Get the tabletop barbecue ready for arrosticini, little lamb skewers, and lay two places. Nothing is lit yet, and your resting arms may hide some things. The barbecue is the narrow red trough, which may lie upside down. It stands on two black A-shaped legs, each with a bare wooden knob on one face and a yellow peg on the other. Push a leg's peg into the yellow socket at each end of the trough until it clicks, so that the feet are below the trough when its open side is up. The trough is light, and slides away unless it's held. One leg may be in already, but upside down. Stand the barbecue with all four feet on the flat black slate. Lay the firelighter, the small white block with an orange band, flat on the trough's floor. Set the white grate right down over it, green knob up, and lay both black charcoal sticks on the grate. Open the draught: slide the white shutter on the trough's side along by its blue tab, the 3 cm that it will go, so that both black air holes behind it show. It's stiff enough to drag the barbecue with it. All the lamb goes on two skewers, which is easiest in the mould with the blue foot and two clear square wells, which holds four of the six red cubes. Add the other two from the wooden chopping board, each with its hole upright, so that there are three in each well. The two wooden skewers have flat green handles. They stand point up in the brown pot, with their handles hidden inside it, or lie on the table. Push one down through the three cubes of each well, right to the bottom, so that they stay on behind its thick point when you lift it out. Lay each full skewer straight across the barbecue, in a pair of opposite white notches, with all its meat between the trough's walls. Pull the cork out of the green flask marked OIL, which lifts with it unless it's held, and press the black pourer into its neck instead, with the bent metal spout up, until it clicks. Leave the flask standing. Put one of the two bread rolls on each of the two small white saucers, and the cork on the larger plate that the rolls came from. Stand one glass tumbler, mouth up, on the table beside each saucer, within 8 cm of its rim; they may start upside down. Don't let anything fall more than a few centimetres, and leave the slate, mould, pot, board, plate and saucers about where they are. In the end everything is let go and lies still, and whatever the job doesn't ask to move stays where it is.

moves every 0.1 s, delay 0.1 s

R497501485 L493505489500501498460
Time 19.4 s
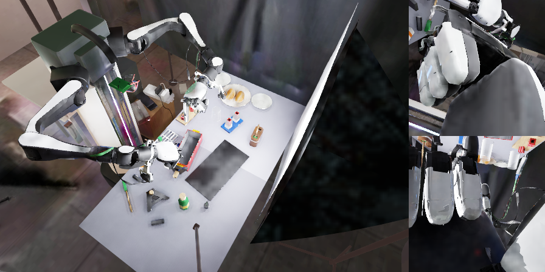C555 R460746392482587547405497468098 L495732444460591492447470421100

R495502471 L487509478499503496460
R493503460 L480512472499504495460
R495503467499503502500 L482509478500504497475
R495503468 L482509478500504497487
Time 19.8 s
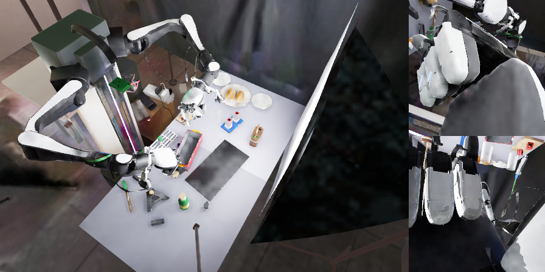C555 R459746383482587547405497467098 L491734436465593491444472422056

R495503466500500500500 L482511473499504495500
R494504462 L481514471499504495500
R493505458 L477514470500505495500
R493504459 L477513470500504495500
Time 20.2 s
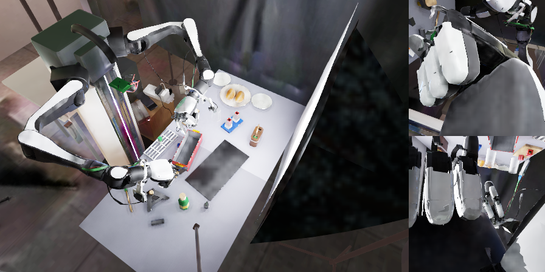C555 R456747370482587547405497468098 L486738427472596491440475424048

R493504461 L477512469499504495500
R496503474 L484509481499503497500
R496503474 L485509481499503497500
R495503469 L485511476499503496500
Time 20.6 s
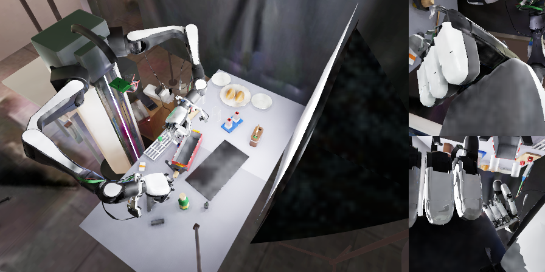C555 R453748358482587546405496469098 L479742417478597490435478427048

R494504463 L483513471499503495500
R495504472 L485510480500502497500
R499503488 L484510480500502497500
R502502500 L483512475499503495500
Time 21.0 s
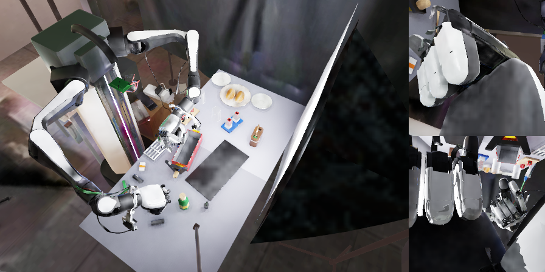C555 R451748346482587546405496470098 L472746408483598489431481430048

R503501503 L482514471499503494500
R502501502 L476514470499504494500
L475514469498504494500
L475514470498504495500
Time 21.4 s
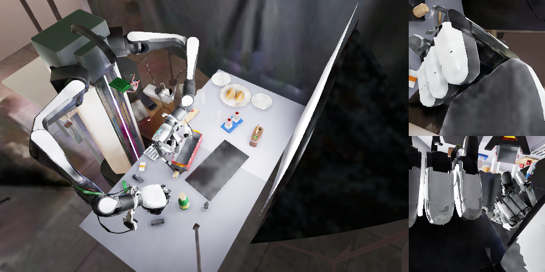C555 R451749346481587547405496469098 L467750399491599488428485432048

L476515470499503495500
L476515470499503494500
L476515470498503494500
L475515470498503494500
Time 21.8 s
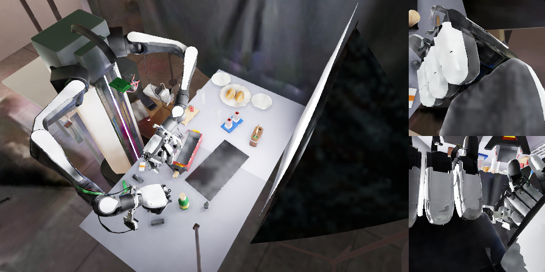C555 R452749347481586547405496469098 L458755386501599485424491436048

L475516471499503495500
L477514473499503495500
L484510482499502497500
L487508485499502497500
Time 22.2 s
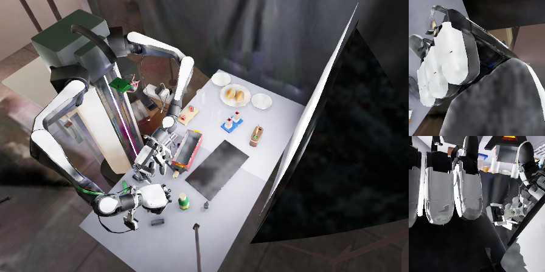C555 R452749347481586547405496469098 L451760377507598483422495438048

L489509486500501497500
L492509487500501497500
L493508489499501497500
L493507491
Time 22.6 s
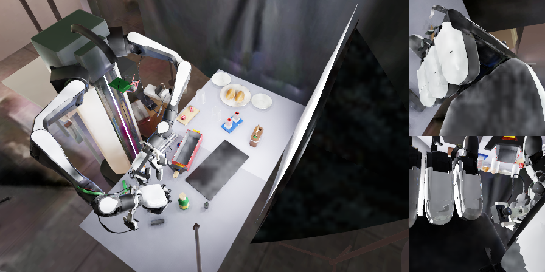C555 R452749347481586547405496469098 L447762371512597481421498439048

L493507493
L495506494500500499500
L496505494
L496505494500501499500
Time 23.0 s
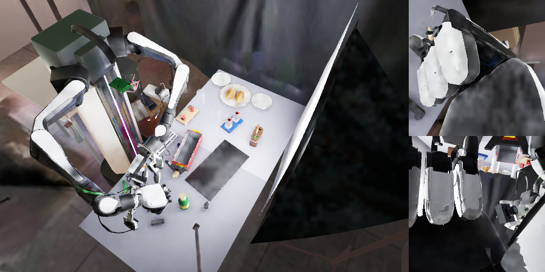C555 R452749347481586547405496469098 L445764368514597480420499440048

L497505495
L498504497
L499503499
L500502500
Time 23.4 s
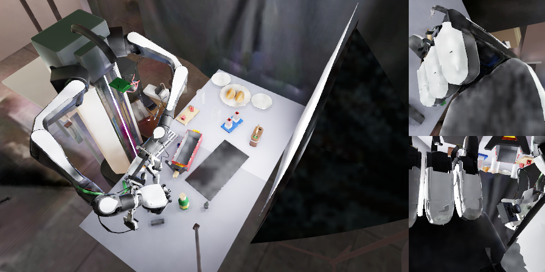C555 R452749347481586547405496469098 L444765367515597479420499440048

L501502500
L502502500
hold
hold
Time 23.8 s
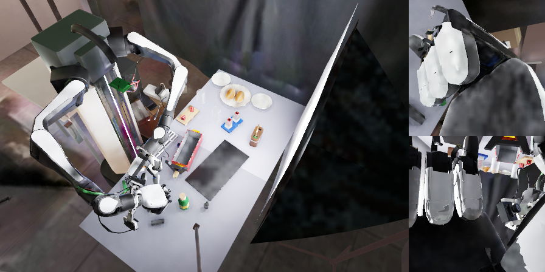C555 R452749347481586547405496469098 L444766367515597479420500440048

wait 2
L500508499
L501514497
L500517498501501500500
L500510499
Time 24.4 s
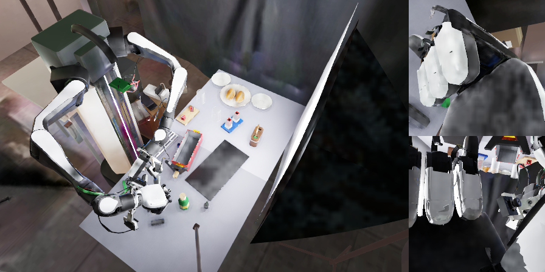C555 R452749347481586547405496469098 L444769366516597479419500441048

L500507498
L500507498
L500507498
L500508498
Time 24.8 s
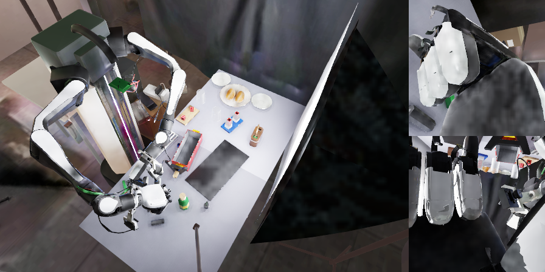C555 R452749347481586547405496469098 L445772365516597479419500441048

L500508498
L501508498
L500506499
L500503499
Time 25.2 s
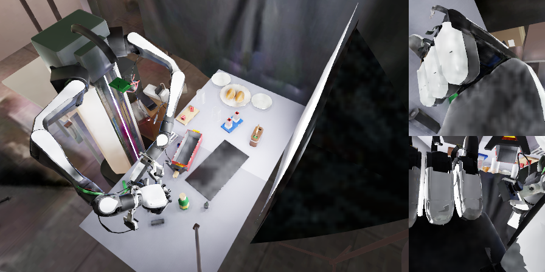C555 R452749347481586547405496469098 L445775365516597479419500442048

hold
hold
hold
L500499500500501500460
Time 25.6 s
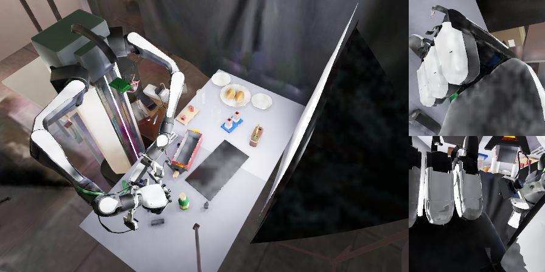C555 R452749347481586547405496469098 L445776364515597479419500441048

L501499500500501500460
L501499500500500500469
L501500500500500500485
L500500500500500500485
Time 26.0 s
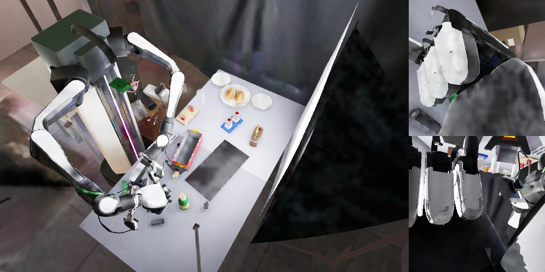C555 R452749347481586547405496469098 L445776365515597479418500442019

L500500500500500500485
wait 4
L501485500
L502470500
L502474499
L503479501498497504490
L501485506500494510490
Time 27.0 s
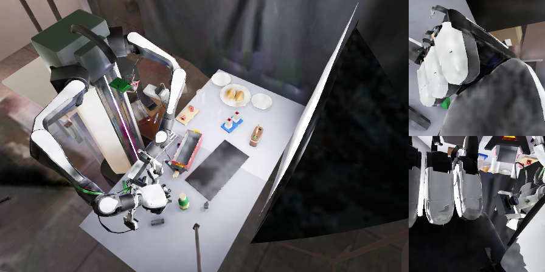C555 R452749347481586547405496469098 L445768364513597480419499442019

L501490515501493515490
L502492521501492516490
L504493527503491518490
L504492529503491518490
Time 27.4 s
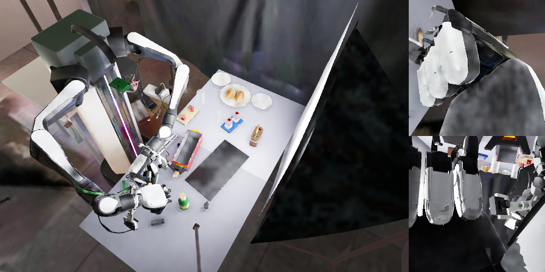C555 R452749347481586547405496469098 L444763370496598481426484434019

L505491531502491518490
L504490533503490518490
L504488534503490519490
L503487535503491519490
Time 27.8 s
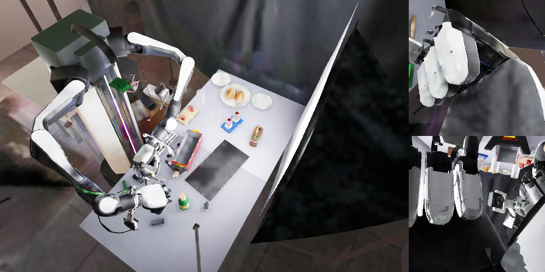C555 R452749347481586547405496469098 L446761381476595482441471425019

L505485536502490518490
L508484537502489517490
L511483537502488517490
L515482535501488515490
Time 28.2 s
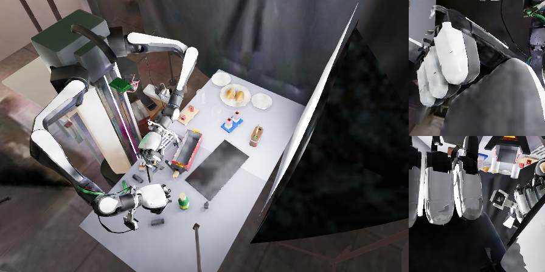C555 R452749347481586547405496469098 L448755394457588480460462417019

L511488524501492510490
R508502512501503499500 L512491519501492507490
R516503525501507499500 L513491518500491507490
R519504534501508499500 L513489521500491509490
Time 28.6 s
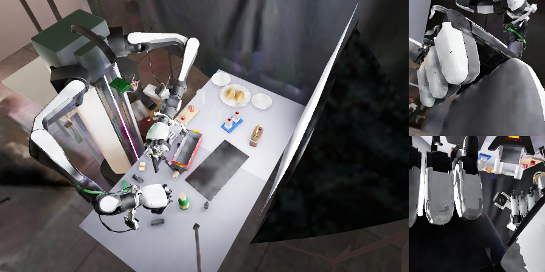C555 R453749347483587547404497471098 L452752402450583476474459413019

R513502525501504498500 L512492514500493506490
R513502525501505499500 L515495513501493505490
R515504525500508500500 L517495515501491506490
R519504530500508499500 L518495517500490506490
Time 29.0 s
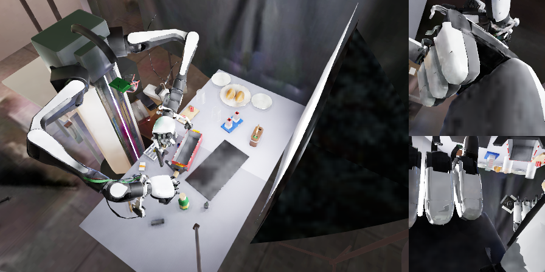C555 R460752359488586550402497481098 L457748409444578470489458410019

R514502525501505499500 L514496513500492504490
R514502526501505499500 L514497512501492504490
R517504530501506499500 L515497514501491506490
R519505534501507499500 L517497516501490506490
